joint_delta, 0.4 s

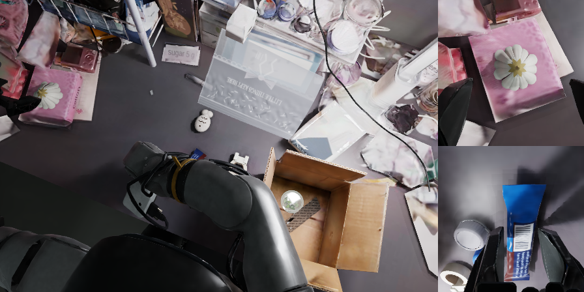R joints -97 21 106 37 12 16 68, 185 110 20, 10 -18 -98, 28 95 -14, 28. L joints 7 70 38 23 -13 43 -68, 213 438 113, 61 -8 -79, -11 -99 1, 76. Camera 99 -14 727, 24 10 -97, 37 -93 0

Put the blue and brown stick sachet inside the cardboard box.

R489493484485503508508491 L500500500500500500500501
